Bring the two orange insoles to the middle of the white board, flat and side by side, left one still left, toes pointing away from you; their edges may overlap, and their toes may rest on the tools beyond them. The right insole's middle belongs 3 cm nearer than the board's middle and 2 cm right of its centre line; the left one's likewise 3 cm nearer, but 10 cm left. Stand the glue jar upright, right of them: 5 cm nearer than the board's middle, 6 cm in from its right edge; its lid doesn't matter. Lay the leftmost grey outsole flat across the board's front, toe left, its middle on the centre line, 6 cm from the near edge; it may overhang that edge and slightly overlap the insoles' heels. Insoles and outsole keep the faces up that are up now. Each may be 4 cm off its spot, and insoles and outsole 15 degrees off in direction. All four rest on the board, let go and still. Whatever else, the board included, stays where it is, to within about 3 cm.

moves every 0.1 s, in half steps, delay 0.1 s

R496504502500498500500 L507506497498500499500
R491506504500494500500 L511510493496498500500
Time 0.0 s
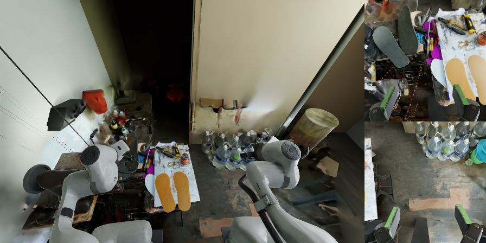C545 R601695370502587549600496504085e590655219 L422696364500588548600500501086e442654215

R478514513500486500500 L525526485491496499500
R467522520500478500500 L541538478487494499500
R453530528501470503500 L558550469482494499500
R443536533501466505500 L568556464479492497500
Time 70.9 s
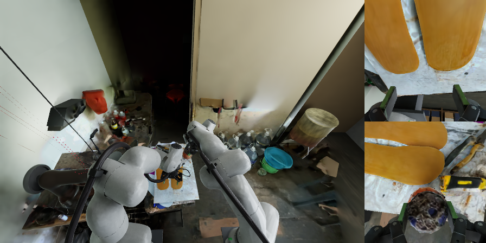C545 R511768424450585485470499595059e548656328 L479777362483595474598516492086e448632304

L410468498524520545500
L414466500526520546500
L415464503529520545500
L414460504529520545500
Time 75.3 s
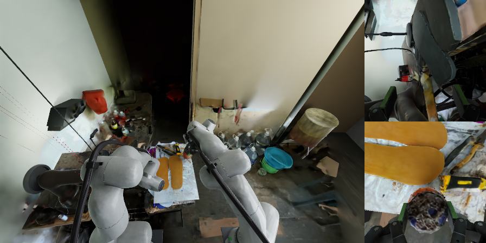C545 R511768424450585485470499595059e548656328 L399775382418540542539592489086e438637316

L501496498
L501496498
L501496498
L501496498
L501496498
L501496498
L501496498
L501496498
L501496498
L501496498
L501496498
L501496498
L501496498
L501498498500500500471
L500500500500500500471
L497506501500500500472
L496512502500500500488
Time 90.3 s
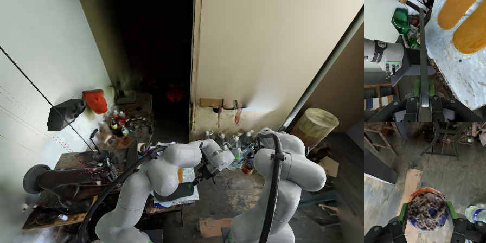C545 R625762389450585485470499595059e601637319 L515757349426558466530573561011e477657325

L493490500
L491492499
L492494498
L493496496
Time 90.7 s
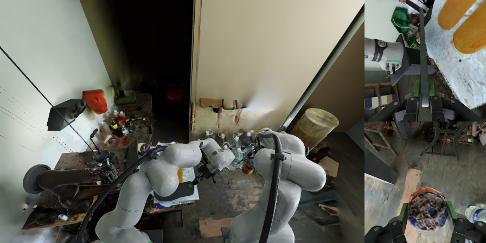C545 R625762389450585485470499595059e601637319 L515756350427559466529573562011e477656324

L493498496
L493500496
L496502495
L497500498
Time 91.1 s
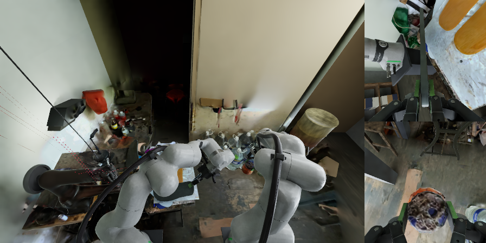C545 R625762388450585485470499596059e601637319 L514755350426558466529573562011e477656324

hold
hold
hold
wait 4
L501508503499500497529
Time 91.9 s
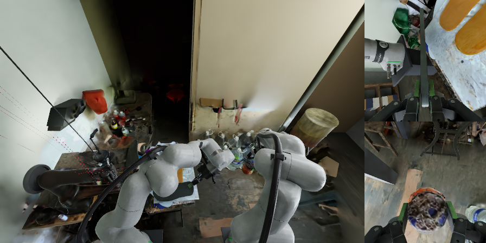C545 R625763388450585485470499596059e601637319 L514755349426558466529573561011e477656324

L502514504499500497529
L506526510501500498529
L508540514501500498518
L511554521501500498507
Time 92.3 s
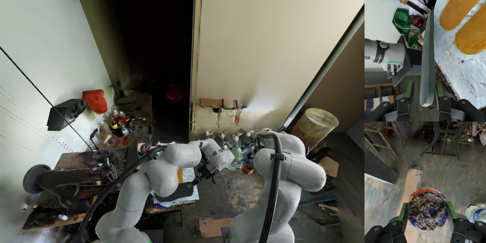C545 R625763388450585485470499596059e601637319 L514755349426558466529573561037e477656324

L515566525
L516574528
L518578532
L522576537
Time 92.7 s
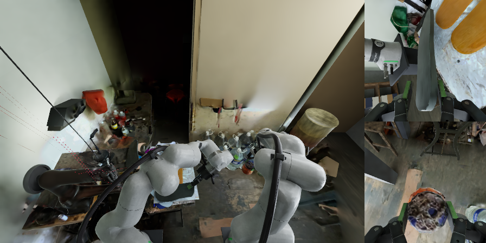C545 R625763388450585485470499596059e601637319 L514760350427559465529574561040e478658326

L525576540
L526574541
Re512500496 L526574541
Re513500494 L526574541
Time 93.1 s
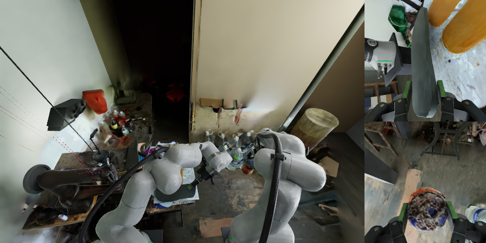C545 R625763388450585485470499596059e601637319 L515768352427558464529574561040e480663328

L526574541
R501494498 L526576541
R501494498 L526576541
R498494499 L526574541
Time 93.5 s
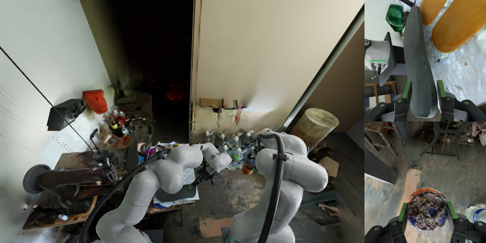C545 R625763388450585485470499595059e603637319 L516775355427558464529574561040e483669331

R497498498 L529570541
R497500498 L538556541
R498502496 L544544543
R498502496 L552530542
